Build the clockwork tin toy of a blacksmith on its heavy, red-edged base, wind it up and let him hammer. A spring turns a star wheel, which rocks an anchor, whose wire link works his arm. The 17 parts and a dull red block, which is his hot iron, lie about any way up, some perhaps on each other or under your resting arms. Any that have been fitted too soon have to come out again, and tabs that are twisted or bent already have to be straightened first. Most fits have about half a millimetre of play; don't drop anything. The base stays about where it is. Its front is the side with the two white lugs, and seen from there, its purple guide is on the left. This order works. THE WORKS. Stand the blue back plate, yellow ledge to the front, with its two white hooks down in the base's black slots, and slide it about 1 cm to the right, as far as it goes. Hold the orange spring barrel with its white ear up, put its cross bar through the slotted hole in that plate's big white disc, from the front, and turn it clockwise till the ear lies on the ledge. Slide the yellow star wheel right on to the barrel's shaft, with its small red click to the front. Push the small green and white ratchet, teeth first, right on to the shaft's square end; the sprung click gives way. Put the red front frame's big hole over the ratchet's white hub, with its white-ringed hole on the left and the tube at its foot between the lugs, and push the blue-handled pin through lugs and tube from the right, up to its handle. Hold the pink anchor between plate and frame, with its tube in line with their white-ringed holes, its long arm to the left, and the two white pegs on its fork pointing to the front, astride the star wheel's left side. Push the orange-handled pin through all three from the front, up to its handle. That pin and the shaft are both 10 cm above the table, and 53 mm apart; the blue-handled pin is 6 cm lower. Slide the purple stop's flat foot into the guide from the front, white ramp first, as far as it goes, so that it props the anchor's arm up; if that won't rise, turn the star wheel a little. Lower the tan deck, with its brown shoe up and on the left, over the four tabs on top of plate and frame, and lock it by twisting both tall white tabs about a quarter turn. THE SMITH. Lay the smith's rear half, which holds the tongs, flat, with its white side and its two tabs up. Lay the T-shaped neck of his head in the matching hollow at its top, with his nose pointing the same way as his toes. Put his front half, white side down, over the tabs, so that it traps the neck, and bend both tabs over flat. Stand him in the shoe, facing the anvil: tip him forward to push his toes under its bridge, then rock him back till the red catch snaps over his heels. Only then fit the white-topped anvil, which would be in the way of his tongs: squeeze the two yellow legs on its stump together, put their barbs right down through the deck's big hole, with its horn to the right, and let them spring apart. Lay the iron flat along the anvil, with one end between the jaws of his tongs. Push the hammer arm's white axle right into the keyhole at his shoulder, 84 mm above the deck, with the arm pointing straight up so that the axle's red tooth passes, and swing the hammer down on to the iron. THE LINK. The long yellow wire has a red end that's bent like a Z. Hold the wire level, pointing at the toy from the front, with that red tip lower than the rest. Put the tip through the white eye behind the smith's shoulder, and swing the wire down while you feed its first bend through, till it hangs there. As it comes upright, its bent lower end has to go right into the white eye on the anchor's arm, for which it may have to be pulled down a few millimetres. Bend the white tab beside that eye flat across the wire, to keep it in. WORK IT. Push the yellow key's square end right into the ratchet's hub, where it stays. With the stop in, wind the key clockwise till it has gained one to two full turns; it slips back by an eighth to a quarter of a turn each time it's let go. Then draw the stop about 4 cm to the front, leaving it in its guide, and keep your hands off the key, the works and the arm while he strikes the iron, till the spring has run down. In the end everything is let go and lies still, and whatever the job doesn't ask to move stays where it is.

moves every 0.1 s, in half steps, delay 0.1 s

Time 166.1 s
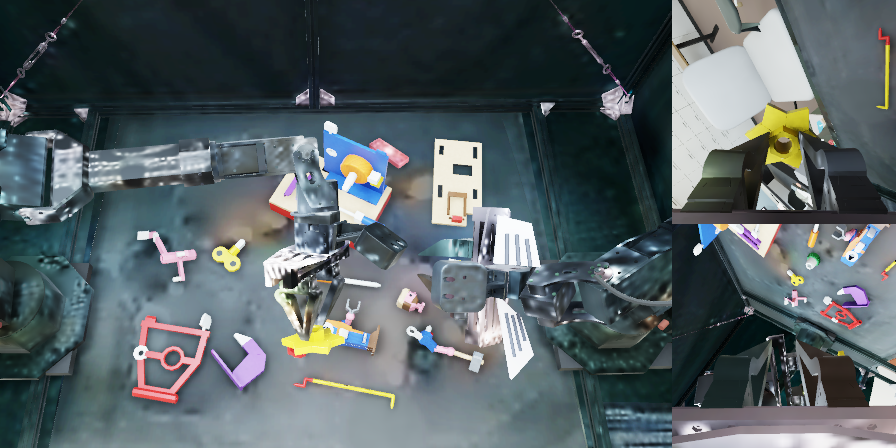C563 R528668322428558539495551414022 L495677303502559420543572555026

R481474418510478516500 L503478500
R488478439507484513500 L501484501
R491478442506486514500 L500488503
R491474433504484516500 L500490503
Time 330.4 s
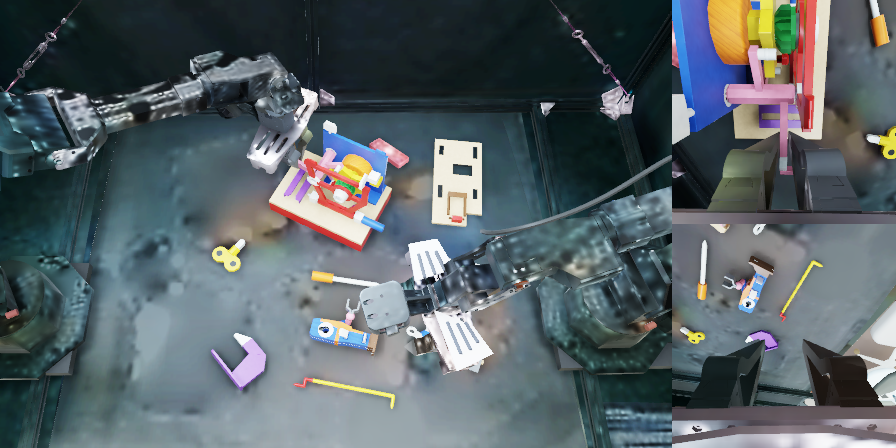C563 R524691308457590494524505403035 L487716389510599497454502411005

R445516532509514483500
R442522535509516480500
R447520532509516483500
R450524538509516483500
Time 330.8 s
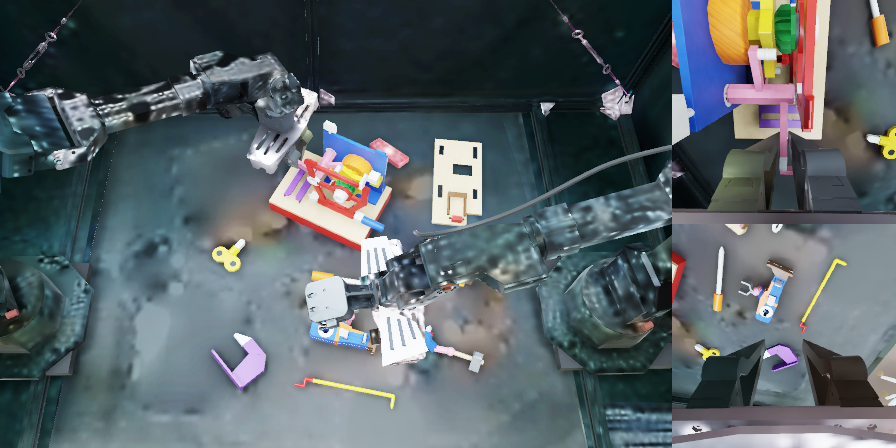C563 R513697314472596504514508401035 L487716389510599497454502411005

R450528541509516483500
R454528542507516482500
R457530545507516482500
R459532546507518482500
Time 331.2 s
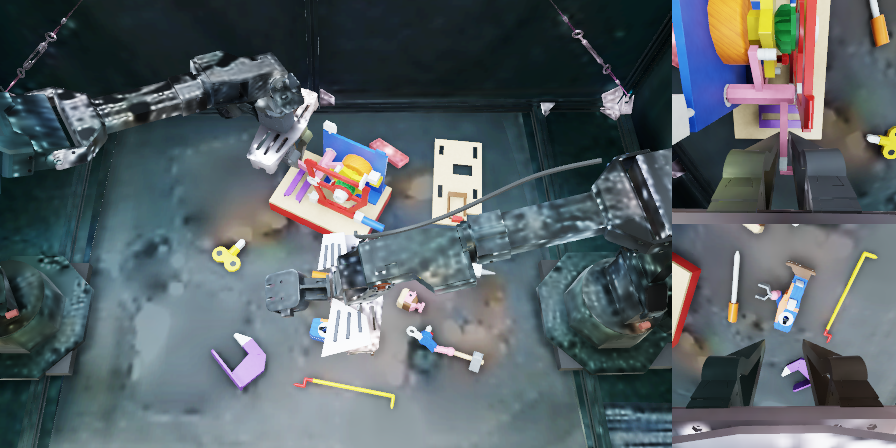C563 R505705321486598511507512401035 L487716389510599497454502411005

R461532546509518483500
R464534546509518483500
R467536549509516483500
R473534546507516484500
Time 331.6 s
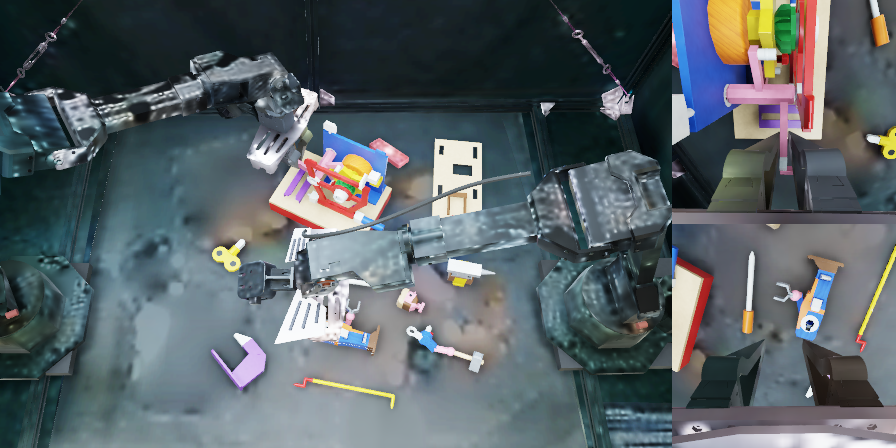C563 R499715329501599517498517401035 L487716389510599497454502411005

R476530546507516487500
R480526542506514489500
R483520537506512492500
R487506524504508496500
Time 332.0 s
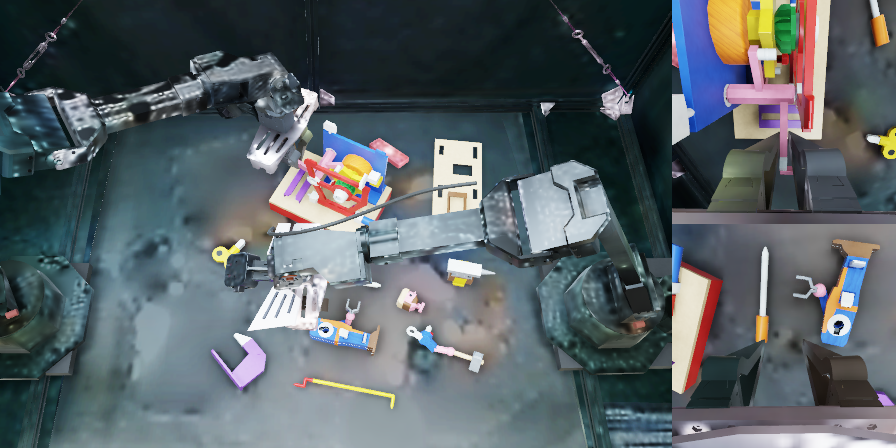C563 R496724337513597520492521403035 L487716389510599497454502411005

R489500520504508496500
R489498517503506497500
R491496517503506497500
R491492517503506500500
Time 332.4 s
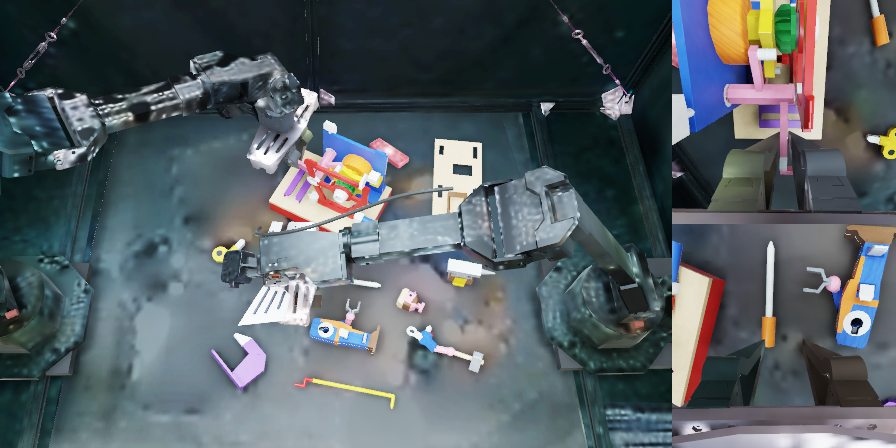C563 R495729340520596521490523403035 L487716389510599497454502411005

R493488516504506501500
R491488511504504501500
R491488514503504500500
R491490514
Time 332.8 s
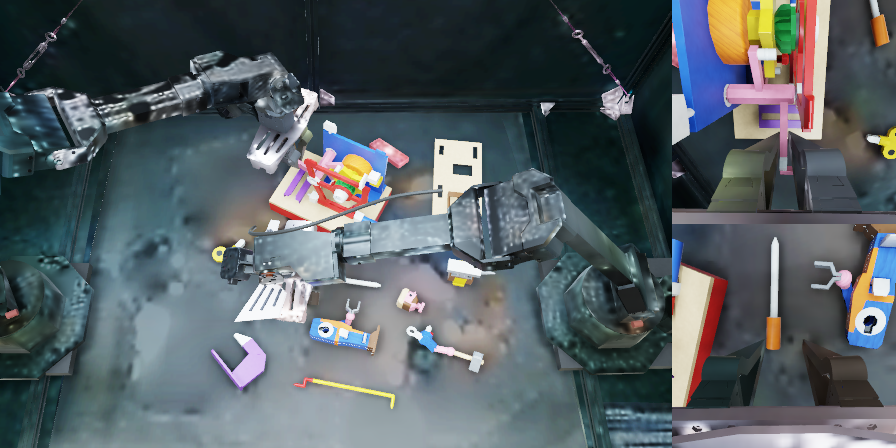C563 R495732342523595522488525404035 L487716389510599497454502411005

R493484513
R493480507
R493476501
R493476501
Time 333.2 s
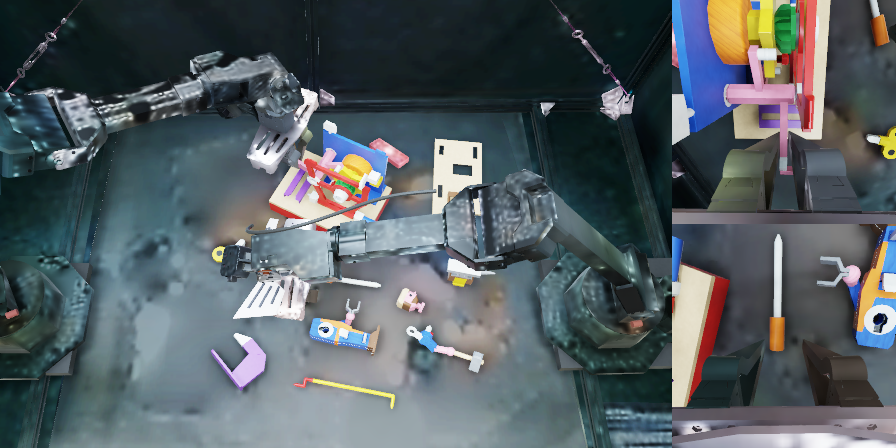C563 R494733344524595522487525404035 L487716389510599497454502411005

R493476501
R493474501
R494478500
R496478499
R496482499
R496484499
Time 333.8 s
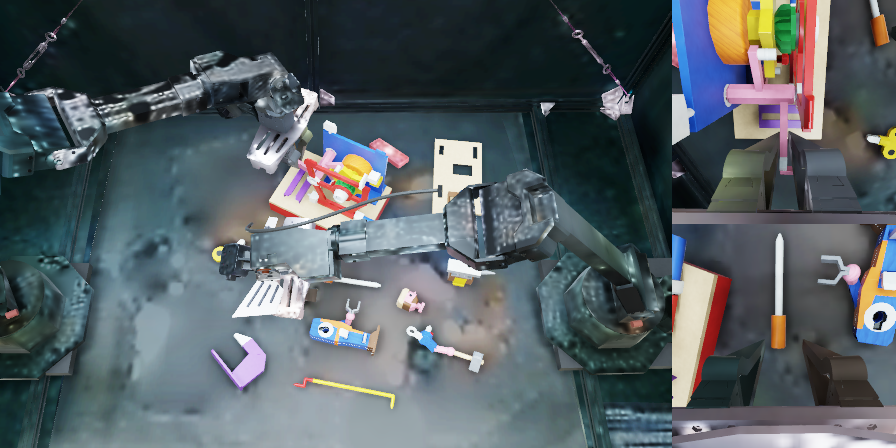C563 R494732344523595522487525404035 L487716389510599497454502411006

R499492499
R499496499
hold
hold
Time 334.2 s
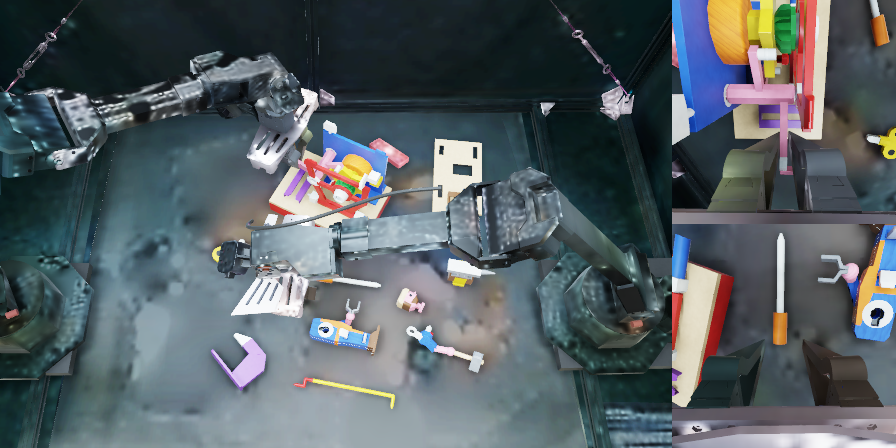C563 R494730344522595522487525404035 L487716389510599497454502411006

hold
R503516503500502500500
R506526506
R511534509
R515536510
R514530511
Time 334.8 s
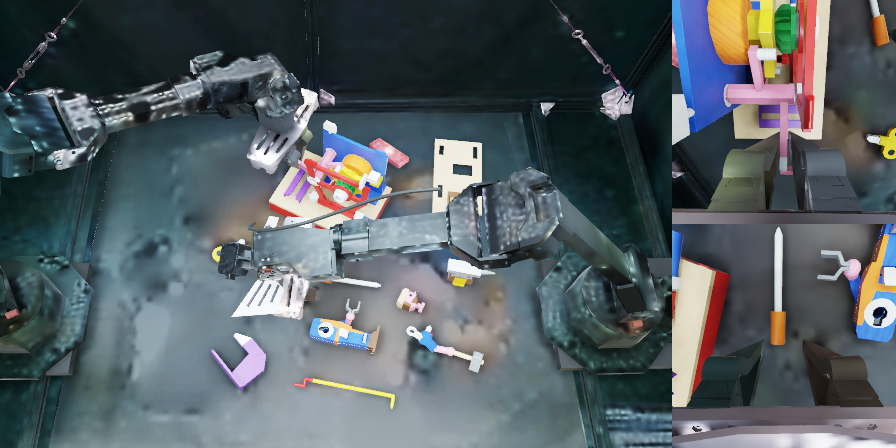C563 R493733344521595522486525404035 L487716389510599497454502411006

R514528511501504496500
R515528510500504494500
R515530510500504494500
R515534510
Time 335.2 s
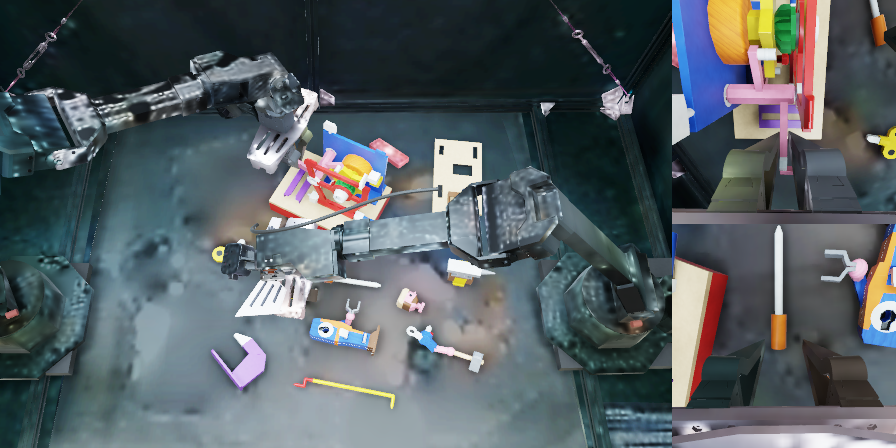C563 R494735345520595522486525404035 L487716389510599497454502411006

R514534509
R513528507
R514526506500502494500
R516526507500502494500
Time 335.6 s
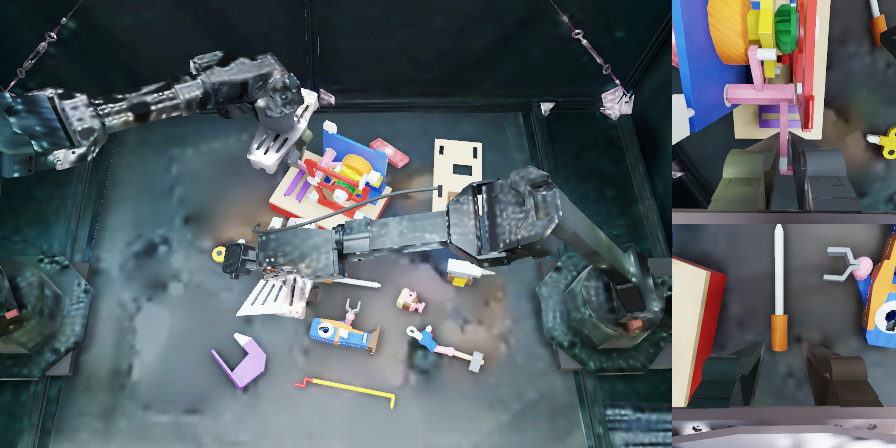C563 R494736345520596522485525404035 L487716389510599497454502411006

R514524506500502494500
R513522507500502494500
R510518504
R508514503
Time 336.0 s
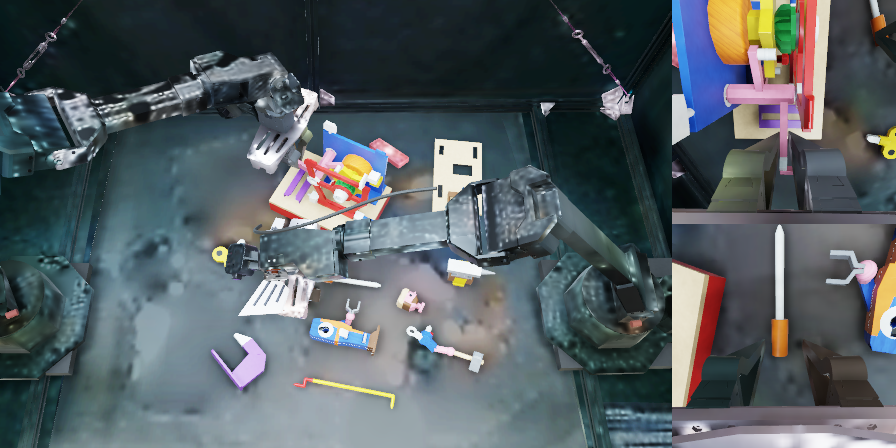C563 R495737346521595522485525404035 L487716389510599497454502411006

R506508500
R503506500
hold
hold
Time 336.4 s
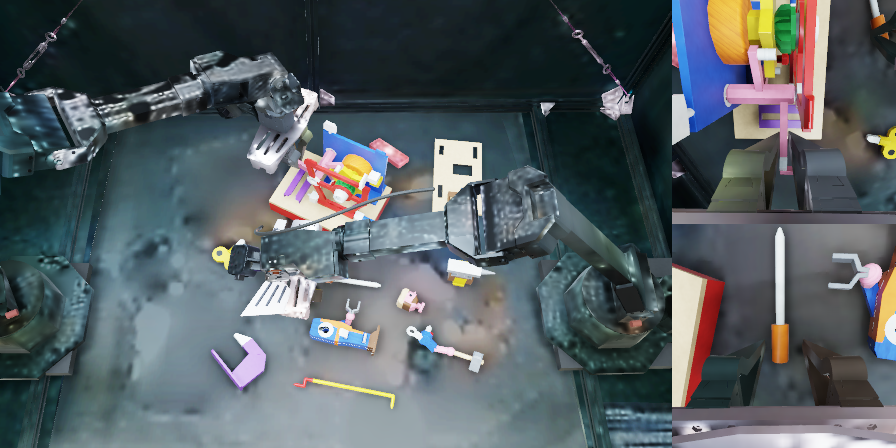C563 R496739346522595522485525404035 L487716389510599497454502411006

hold
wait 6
R500500500500500500465
R500500500501500499465
R500500500500500500479
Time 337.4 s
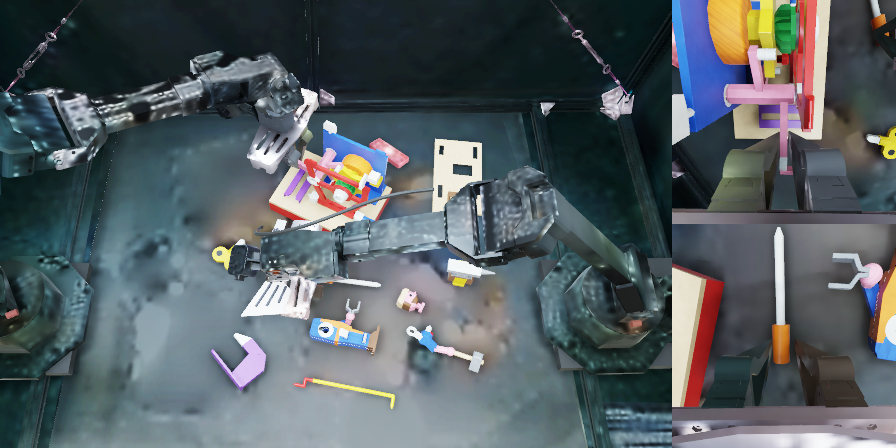C563 R496739346522595522485525404018 L487716389510599497454502411006

R499498501500500500486
R499498501500500500486
R499498499500500500486
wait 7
R500470500
R500442500
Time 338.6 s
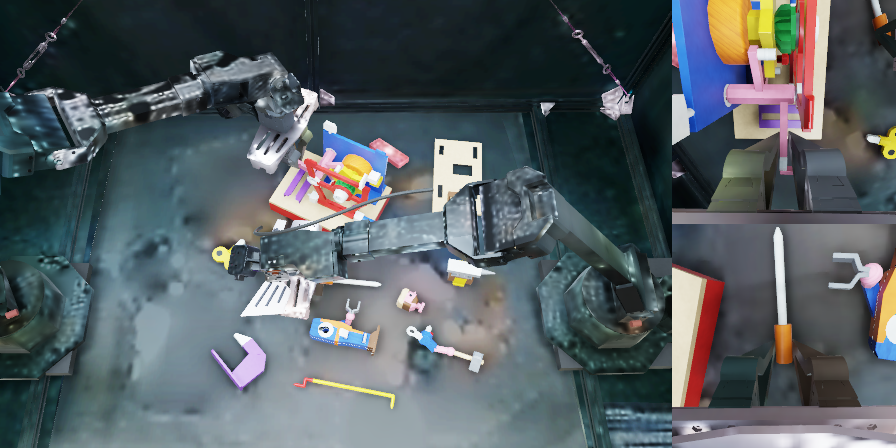C563 R496739346523595522485526404015 L487716389510599497454502411006

R497418503504490504490
R493400504507480510490
R489402503513470516490
R489414500515464516490
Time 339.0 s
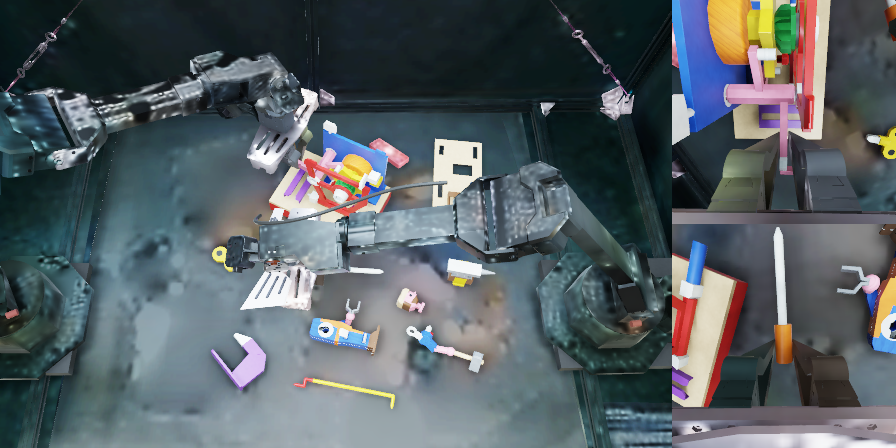C563 R496728348521594525490528404015 L487716389510599497454502411006

R490422493517460514490
R496430490520460511490
R497430494520460511490
R496428493520458511490
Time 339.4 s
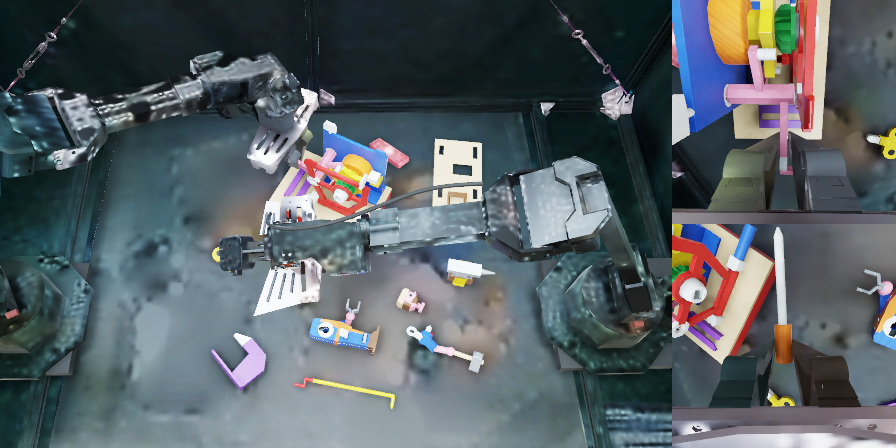C563 R494716349507592538509537408015 L487716389510599497454502411006

R499428493521460510490
R499428490521460510490
R497428489521460510490
R499428490523460509490
